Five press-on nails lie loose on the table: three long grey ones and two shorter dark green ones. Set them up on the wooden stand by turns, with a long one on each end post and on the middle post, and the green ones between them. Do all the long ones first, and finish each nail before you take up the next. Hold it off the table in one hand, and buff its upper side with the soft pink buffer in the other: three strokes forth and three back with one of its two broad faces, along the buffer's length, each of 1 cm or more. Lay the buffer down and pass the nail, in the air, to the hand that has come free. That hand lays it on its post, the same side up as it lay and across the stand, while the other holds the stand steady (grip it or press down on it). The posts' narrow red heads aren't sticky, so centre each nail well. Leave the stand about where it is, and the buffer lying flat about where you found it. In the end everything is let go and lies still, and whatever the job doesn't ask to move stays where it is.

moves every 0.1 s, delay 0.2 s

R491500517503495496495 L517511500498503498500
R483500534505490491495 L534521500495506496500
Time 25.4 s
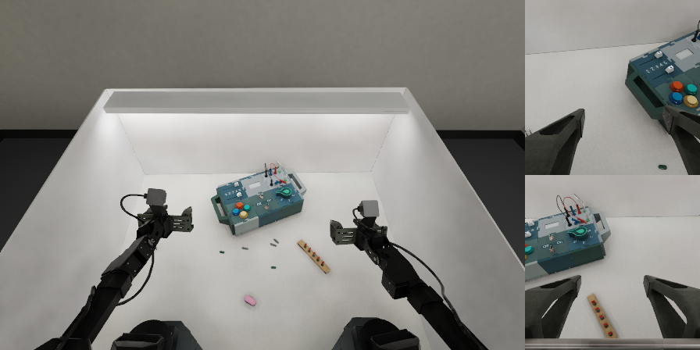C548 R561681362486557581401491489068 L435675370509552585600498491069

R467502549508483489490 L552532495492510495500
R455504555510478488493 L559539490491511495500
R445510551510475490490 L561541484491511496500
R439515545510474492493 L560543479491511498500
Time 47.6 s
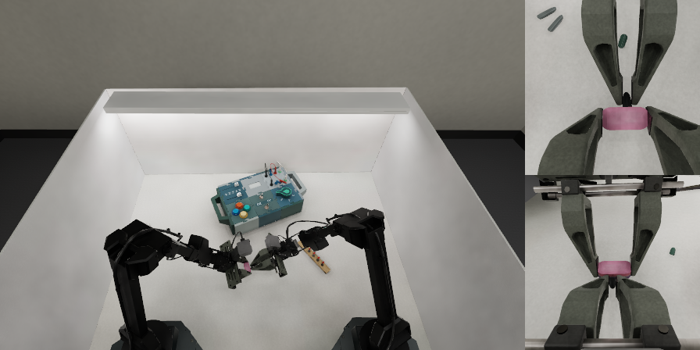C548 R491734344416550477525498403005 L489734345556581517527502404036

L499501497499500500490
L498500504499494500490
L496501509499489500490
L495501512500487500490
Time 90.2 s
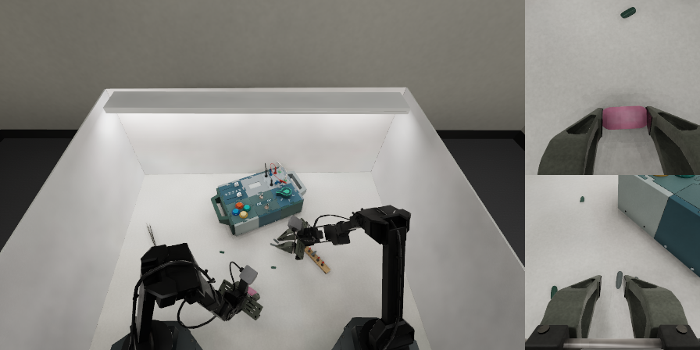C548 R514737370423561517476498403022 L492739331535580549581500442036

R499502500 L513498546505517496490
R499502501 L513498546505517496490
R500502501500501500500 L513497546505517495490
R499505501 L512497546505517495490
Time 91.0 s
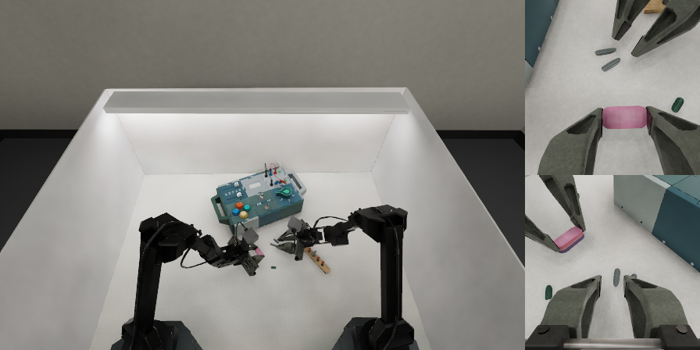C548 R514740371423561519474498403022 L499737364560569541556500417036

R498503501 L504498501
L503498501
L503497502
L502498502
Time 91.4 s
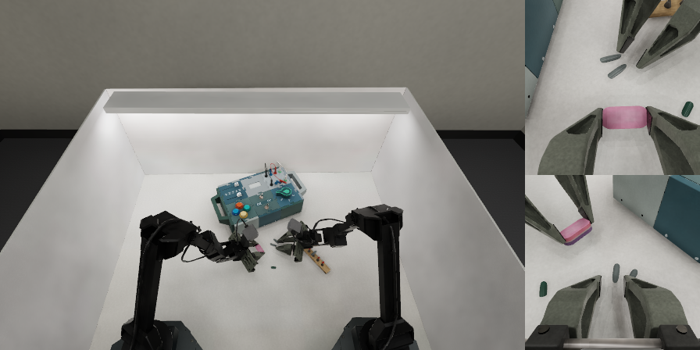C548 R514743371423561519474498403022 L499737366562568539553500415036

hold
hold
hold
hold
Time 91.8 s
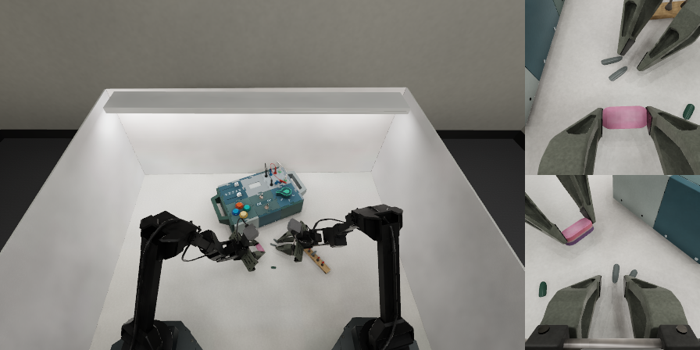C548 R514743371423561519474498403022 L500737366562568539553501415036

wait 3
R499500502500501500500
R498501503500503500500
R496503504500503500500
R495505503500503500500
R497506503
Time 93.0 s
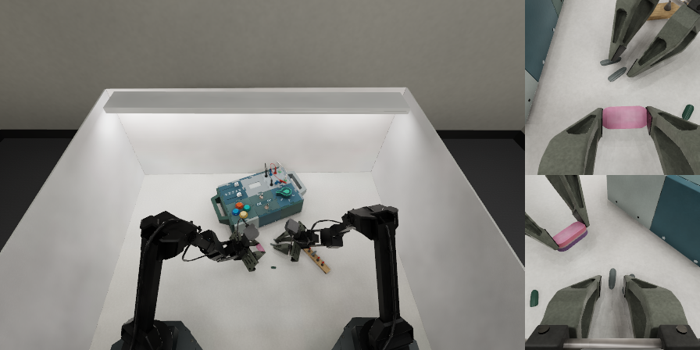C548 R512744373424561522471499404022 L500737366562568539553501415036

hold
R500502500
R501504500
R501504500
R501505499
R500500500500500500500
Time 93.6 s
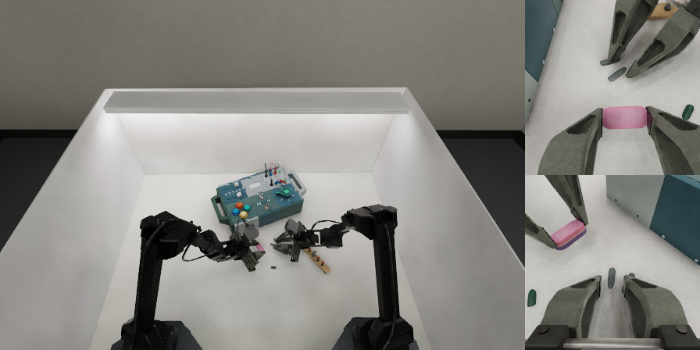C548 R512745373424561523471499404022 L500737366562568539553501415036

R500500500
hold
hold
R500502499
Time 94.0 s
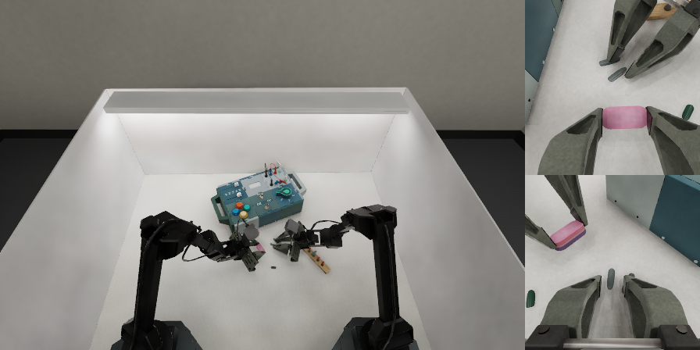C548 R512745373423560523471499404022 L500737366562568539553501415036

R501504500
R501503500
R501503500
R501504499500500499478
R501503499500500500478
R501504497499500499491
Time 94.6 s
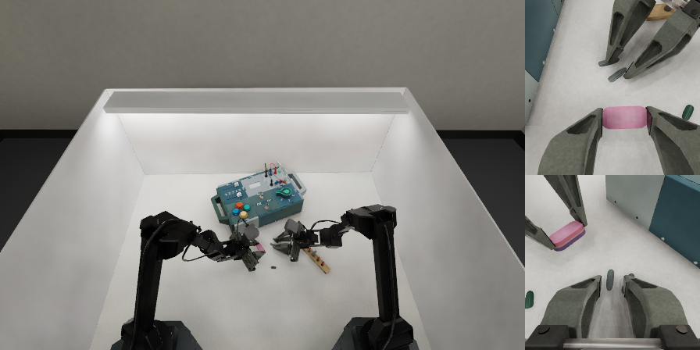C548 R512745374423560523471500404016 L500737366562568539553501415036

R502503499
R501502498
R502502498
R501494497 L499493498
R499485495499499499500 L497487497
R484479478499488500500 L485486483498505504490
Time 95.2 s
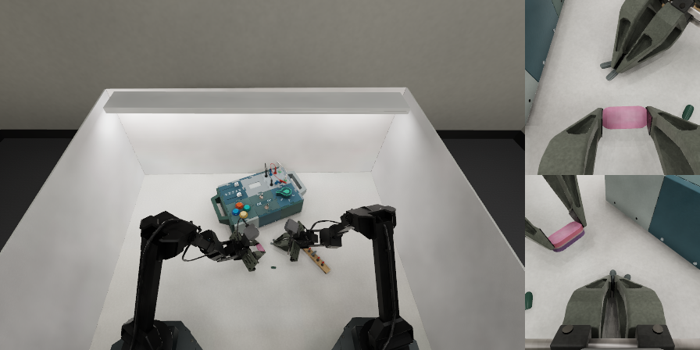C548 R511745374423559523471500404000 L500737366562568539553501415036

R470477460500478500500 L473490469496509508490
R456478444500469500500 L462493460495512512490
R450479438500466500500 L456495456495513514490
R457482445500470500500 L461497460496512512490
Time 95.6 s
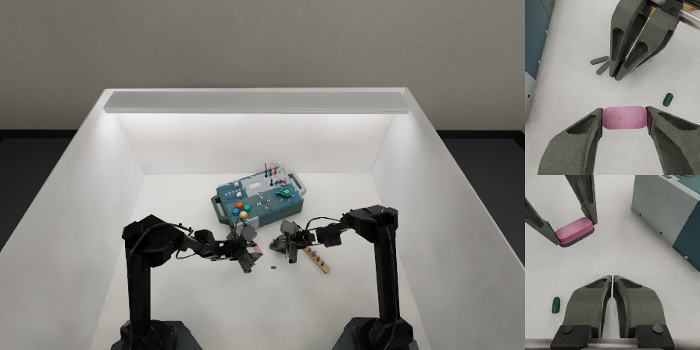C548 R506740365421561509487498401000 L496731360562571533547501412036

R465483457501475500500 L467500466497510510490
R481487479502486501500 L479503478497507507490
R491489494502494502500 L488504489498503504490
R498492502 L493505494
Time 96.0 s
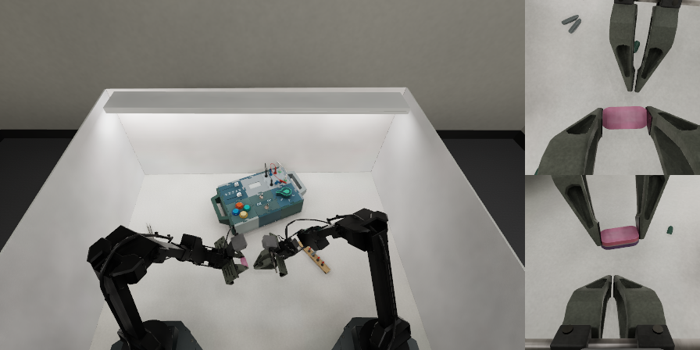C548 R493737345424562481522496402000 L485728347556580523535502406036

R499493504 L495505496
R499492505 L496505497
R499493505 L496505497
R500494504 L497504498
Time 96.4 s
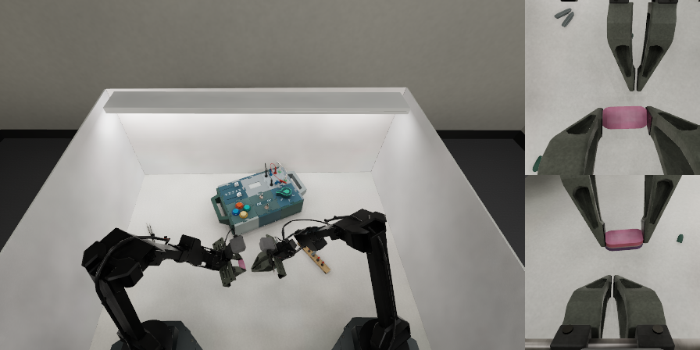C548 R492736343424562478525497403000 L484728346555581521533502406036

R500495503 L497504498
R500498502 L498503499
R500499502 L498503499
L499502500
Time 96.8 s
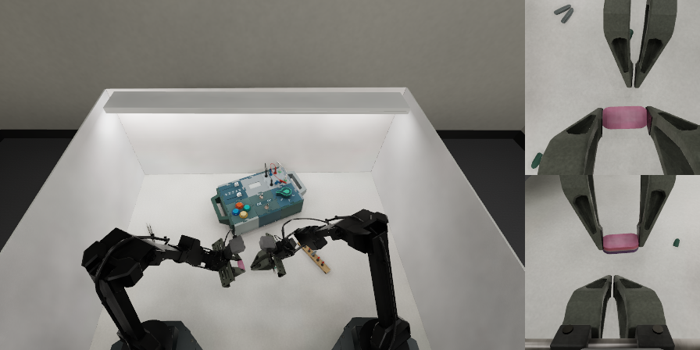C548 R491734344424561479525498403000 L483728345555581521533502406036

hold
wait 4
R503497502500501500514 L503496501
R505493505500503500506 L503491503500499499490
R517496517500510500508 L513495514502496496490
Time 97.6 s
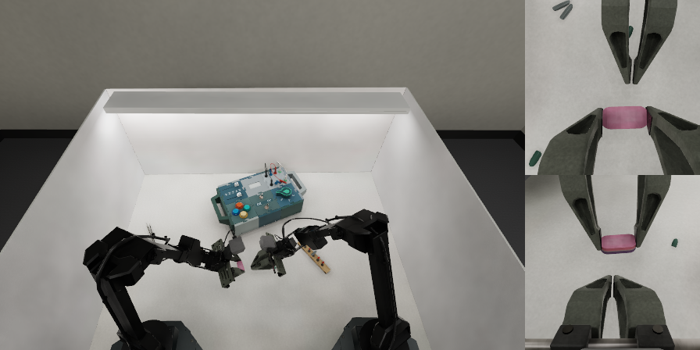C548 R491734344423561479525498403000 L483729345554582521534501406036

R528502526499516499505 L523500526505494493490
R540508534499522499515 L530509534505492491490
R545509538499524499511 L535512538505490489490
R544510536499523499507 L534513537505490489490
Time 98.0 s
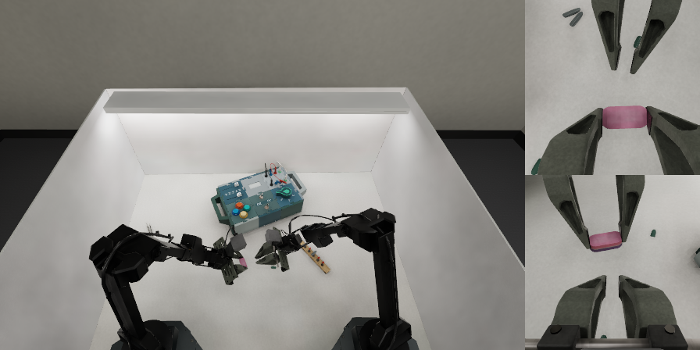C548 R497733352421561490512499401013 L486730349556579524539501408036

R540510533499522499500 L532512536505490490490
R531513524498517500500 L527507529504492492490
R525516517498514500500 L523503524504494494490
R514520506498507499500 L516499516504497496490
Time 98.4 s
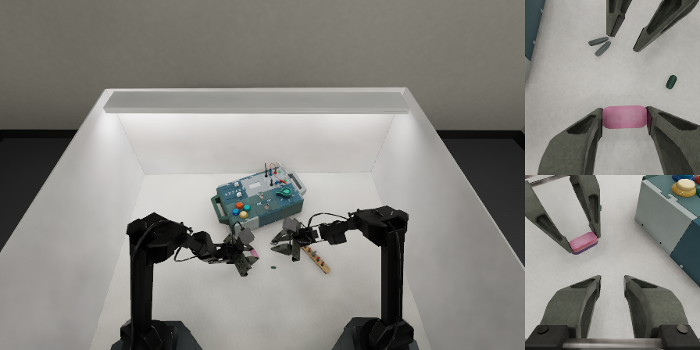C548 R510735368421560513484500401023 L495736361560572535550500413036

R507520499497503499500 L511496509503499497490
R502516494497501499500 L508495505502501498490
R501510495 L507494505503501498490
R500506496 L507494505503501498490
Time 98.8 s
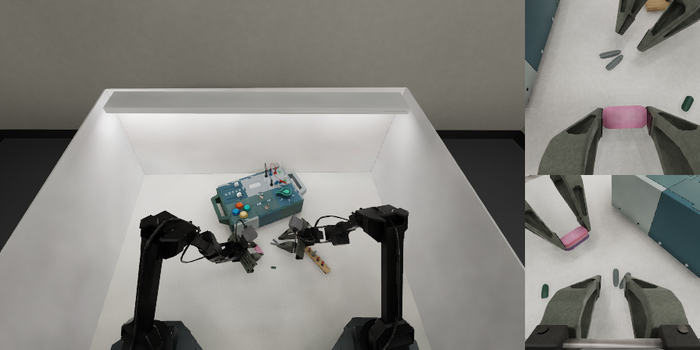C548 R515739372423561520475500403023 L498738365561569539554500416036

R500507495 L507494504
R500506495 L504495503
R500504496 L503496502
R501504497 L502498501
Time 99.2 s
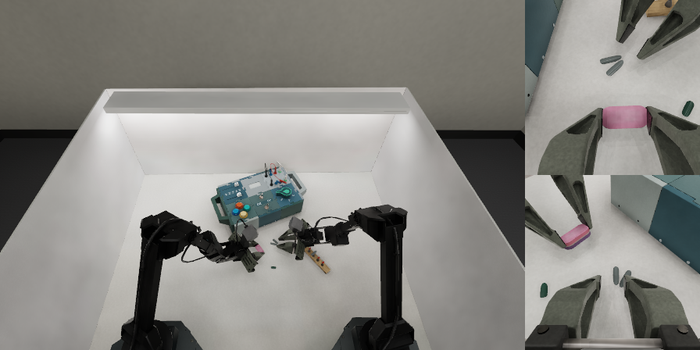C548 R515740372423561520474499403023 L499737366562568539554500416036

R499502497 L502497501
R500502497
R500501498
hold
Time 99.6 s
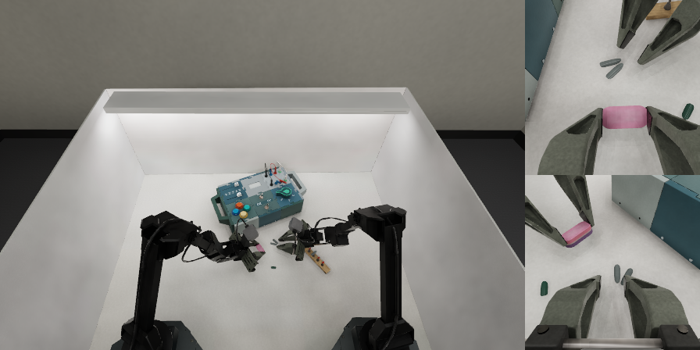C548 R515741371423561520474499403023 L500737366562568540553501415036

L500498501
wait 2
R496500501500500500488
R492500502500500500488
R486499505500501500488
R482499507500502500494
R479500510501502501493
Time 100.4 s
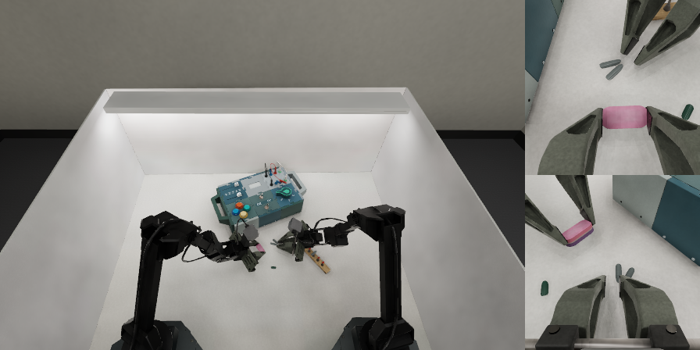C548 R515742371424562519474498403010 L500737366562567540553501415036

R478500511
R483501510
R486501509501502501500
R490500508
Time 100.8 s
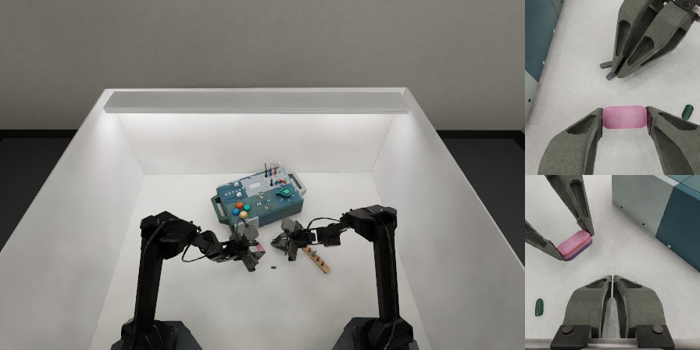C548 R509743372424562520473498404000 L500737366562567540553501415036

R492499507
R493497506
R495497506
R496497504
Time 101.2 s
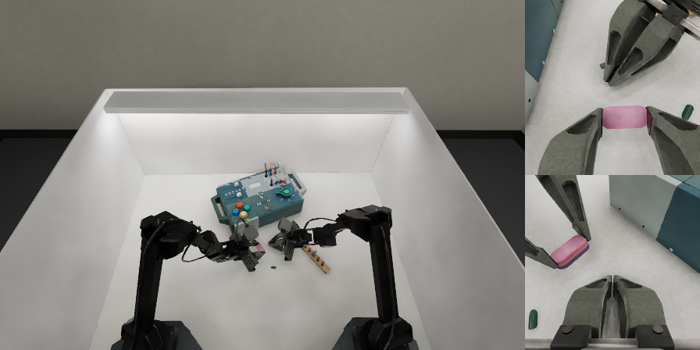C548 R506744373425562521471497404000 L500737366562567540553501415036

R496497504
R496496505
R495496504
R497497503
R498497502
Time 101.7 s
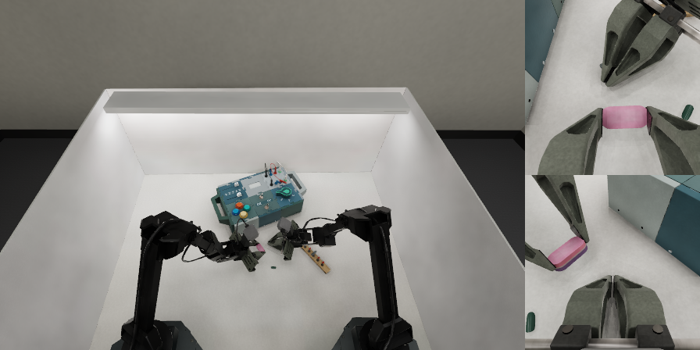C548 R506744374424562522471498404000 L500737366562567540553501415036

R499498502
R500498502
hold
hold
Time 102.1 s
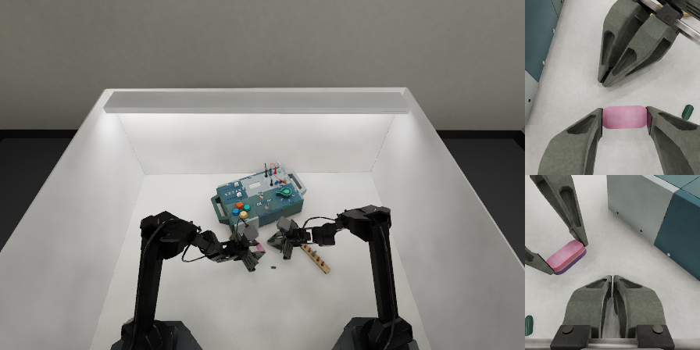C548 R505744374424561522471498404000 L500737366562567540553501415036

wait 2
R502500503
R503502504
R503502503
R503504502
R504506501
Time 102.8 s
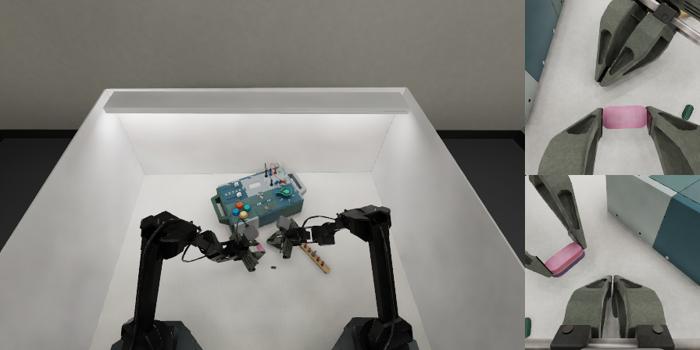C548 R505743375424561522471499404000 L500737366562567540553501415036

R503506501
R503505501
R504505502
R504505502
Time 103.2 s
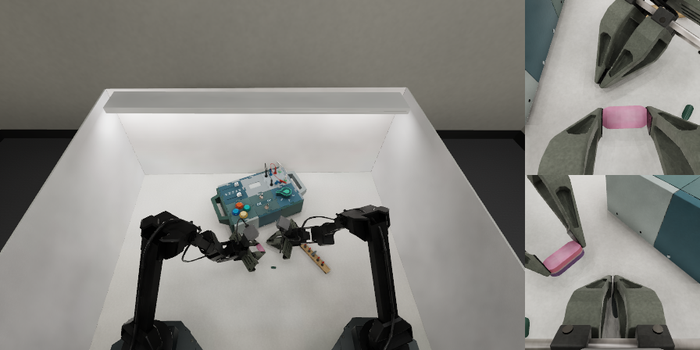C548 R505744375424561521472498404000 L500737366562567540553501415036

R503506501
R503505501
R503505501
R503505501
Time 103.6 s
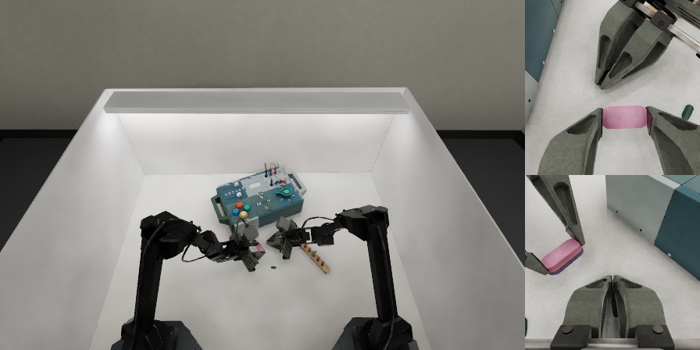C548 R505745375424561521471498404000 L500737366562567540553501415036

R500500500
R500500500500500500500
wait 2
R503500500
R506501500
R508501499
R510502498
R513502497
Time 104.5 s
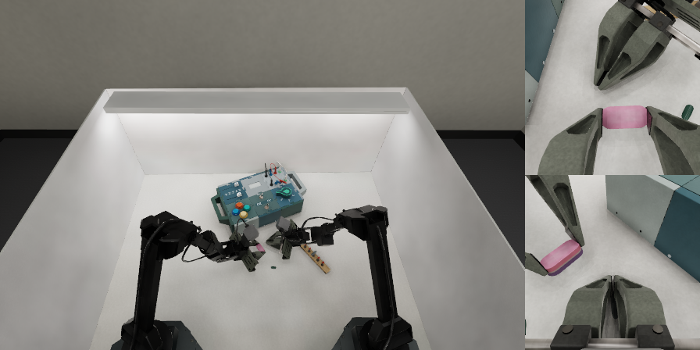C548 R504745375423560521472498404000 L500737366562567540553501415036

R513501496
R514501495
R515501496
R514501496
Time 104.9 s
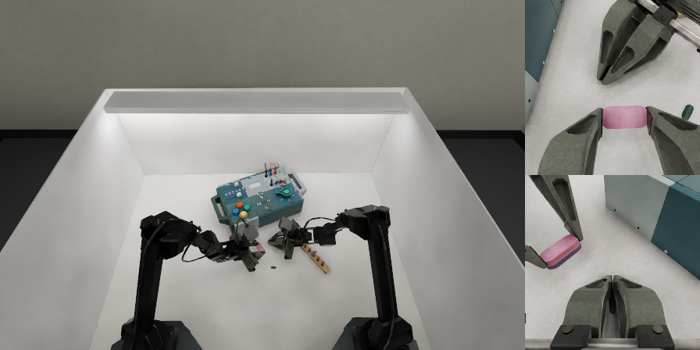C548 R507745375423560522472498404000 L500737366562567540553501415036

R513500497
R511501497
R510501497
R508501497
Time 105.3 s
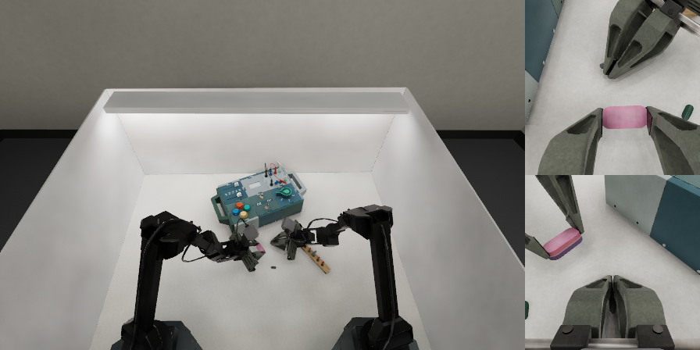C548 R509745375423560522472498404000 L500737366562567540553501415036

R507501497
R506497498500501499514
R505495498500500499507
R508492497500501499510
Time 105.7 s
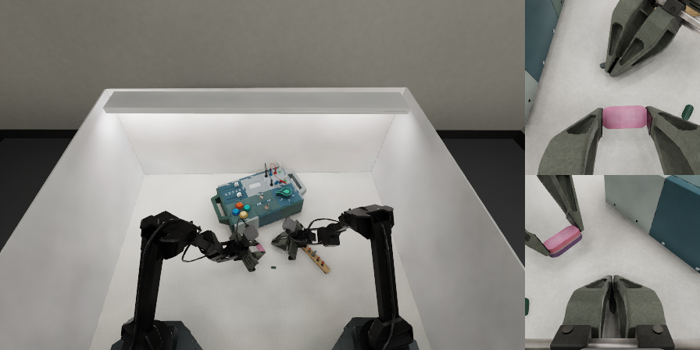C548 R510745374423560522472498404000 L500737366562567540553501415036

R512490497500501500506
R518493496499501499514
R521496494499501499510
R522497494500502499505
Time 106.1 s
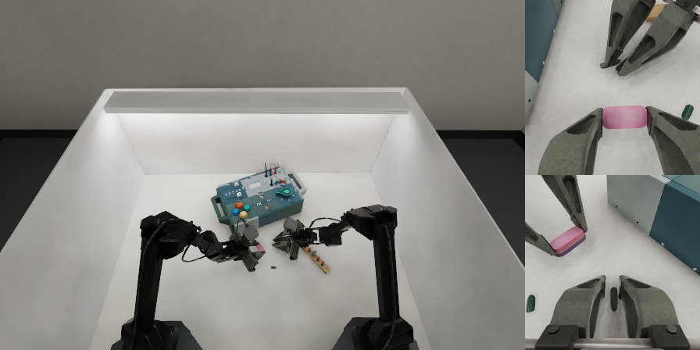C548 R511743374423560521473499404015 L500737366562567540553501415036

R522498493
R517498494
R513499495
R508499497
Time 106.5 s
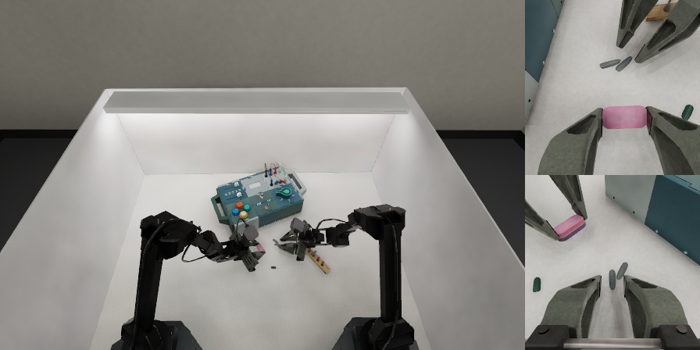C548 R518743372424561522471499404022 L500737366562567540553501415036

R506498498
R504499497
R503498498
R504499497
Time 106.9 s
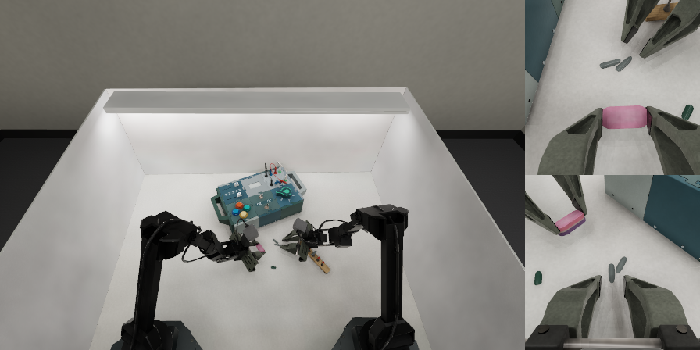C548 R519743372424561522471499404022 L500737366562567540553501415036

R504498498
R503498500
R502500499
R501501499
hold
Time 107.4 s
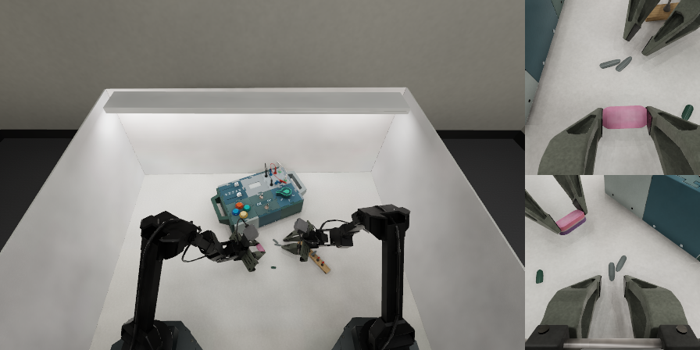C548 R520742372424561522471499404022 L500737366562567540553501415036

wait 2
R497501500
R494501501
R490503501
R488504501
R488506500
R491508501
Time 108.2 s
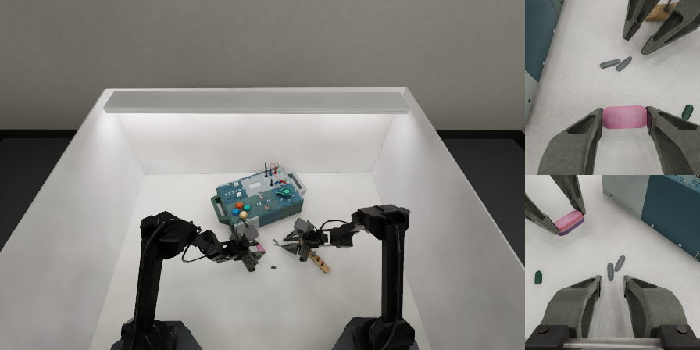C548 R520742372424561523470499405022 L500737366562567540553501415036

R494507502
R495506500
R495504501
R495503500
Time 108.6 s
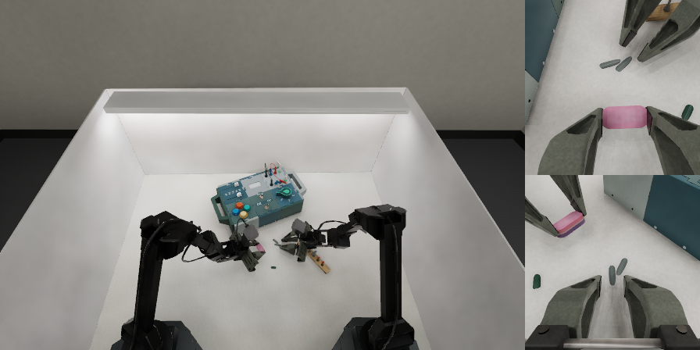C548 R518743372424561523470499405022 L500737366562567540553501415036

R495503500
R495504500
R496503500
R498501501
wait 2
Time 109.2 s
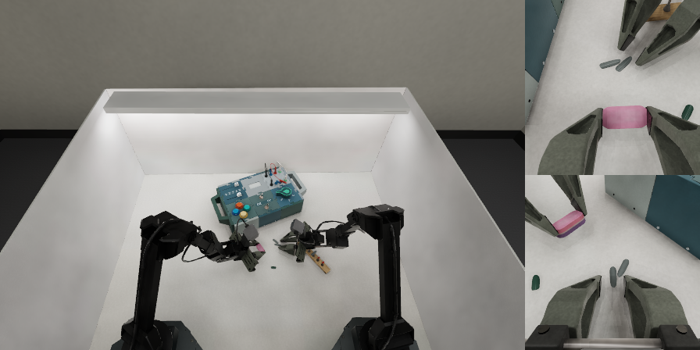C548 R517744372424561523471499404022 L500737366562567540553501415036

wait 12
R500502499
R501503499
R500503500
R501503501
R501503501
R500503501
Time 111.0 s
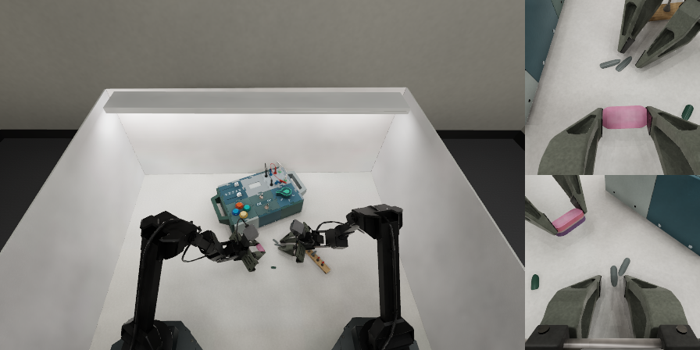C548 R517745372424561522470498405022 L500737366562567540553501415036

R500500500
R500500500
hold
hold
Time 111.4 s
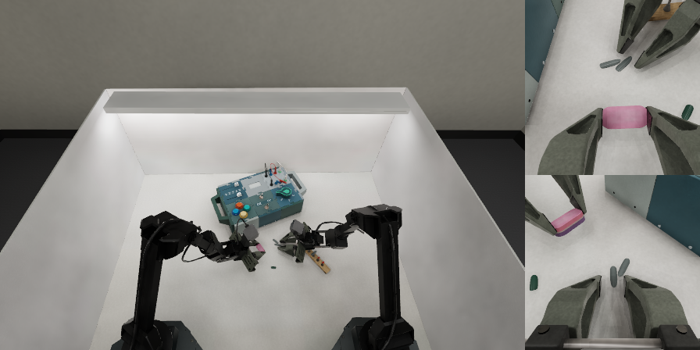C548 R517745372424561523470498404022 L500737366562567540553501415036

R500498500
R500496500
R499496501
R499496502
R499497502
R498498501
R499499502
R500500502
R499500502
R499499502
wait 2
R500502500
R499504500
R500503501
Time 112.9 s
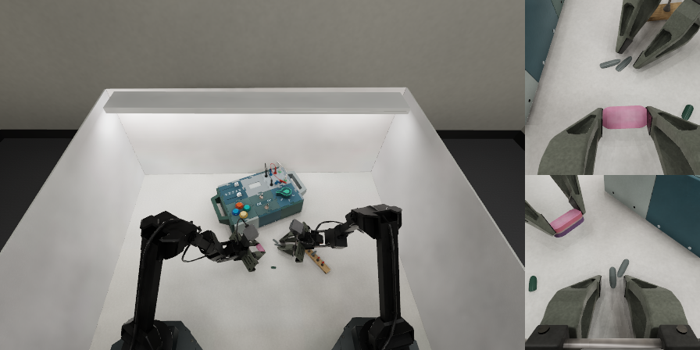C548 R516745372424561523470499404022 L500737366562567540553501415036

R500504500
R500503499499500500478
R501503498499500500478
R501503498499500500490
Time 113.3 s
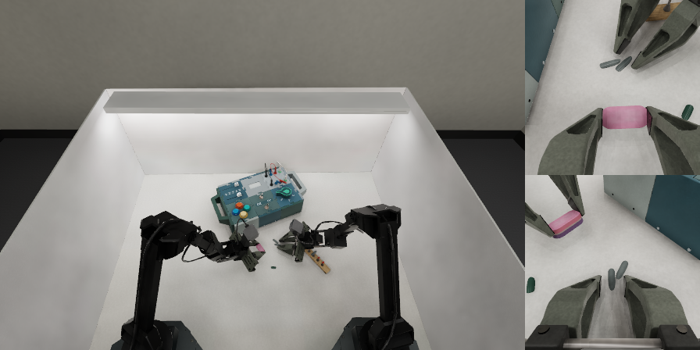C548 R516745373424560523470499404016 L500737366562567540553501415036

R501503498
R501503498
R502503498
R500493496500499499496 L499493498499501501490
R498484494499498499496 L497487497
R479479477500487500496 L486484484498505504490
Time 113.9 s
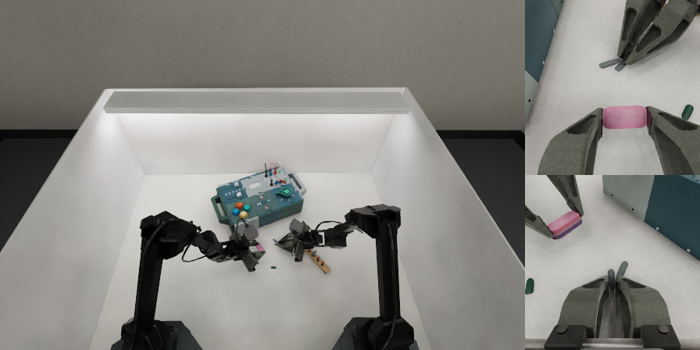C548 R516745373424560523470499404005 L500736366562568539553501415036

R462476461501477500496 L473488471496508508490
R447477446501469501496 L462492462495510511490
R442478440501466501496 L458494458495512513490
R451481448501470500496 L463497462496511512490
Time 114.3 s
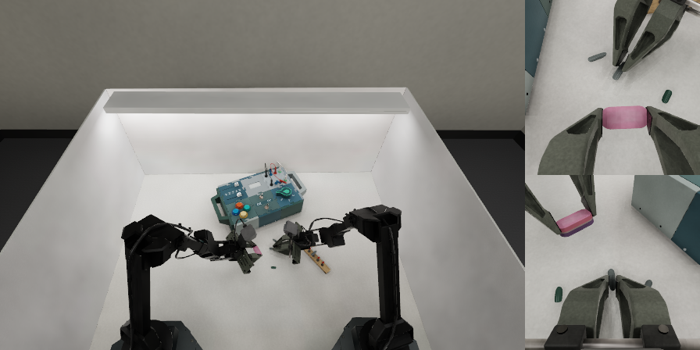C548 R508740364422561509488498401005 L496731359561572533546501411036

R459483461501476501496 L468498468497510510490
R476486481502486501496 L480500481498506506490
R490490494502494501496 L489503491498502503490
R498492503 L494504497
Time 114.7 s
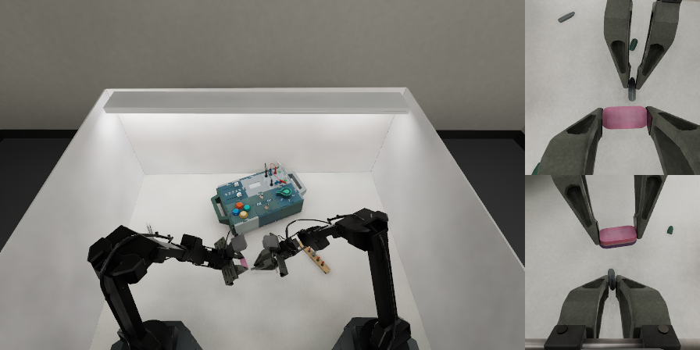C548 R493737345424562481522497403005 L485728347556580522534502406036

R499492505 L496504498
R499492506 L496504499
R498492505 L497503500
R499494505 L498503499
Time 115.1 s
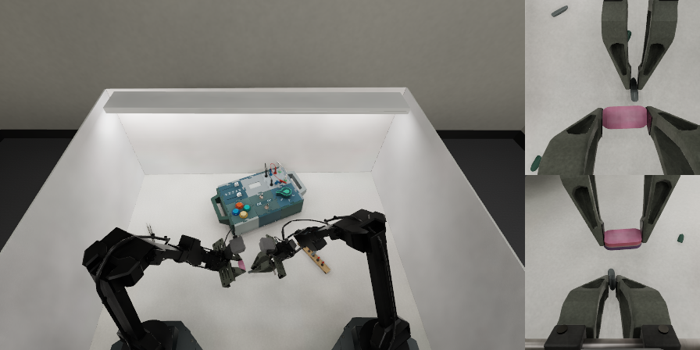C548 R492736343424562478526497403005 L483728345555581521532502405036

R500496504 L498503499
R500498502 L499502499
L499502499
L499502499
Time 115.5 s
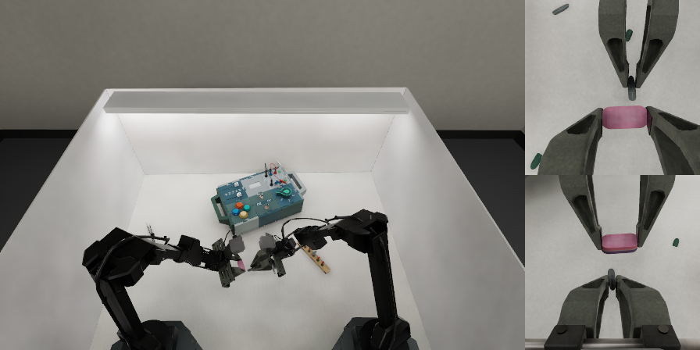C548 R491735344424561479526499403005 L483728345555581521533502406036

hold
hold
hold
hold
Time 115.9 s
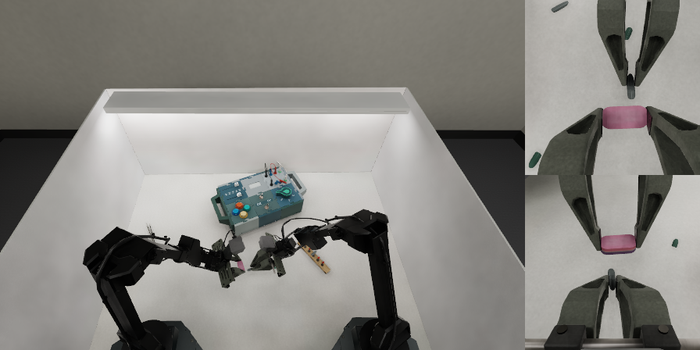C548 R491734344424561479525499403005 L483729345555581520533501406036

L504501501
L507502502
L510502502
L512502504
L513500505
L511499505
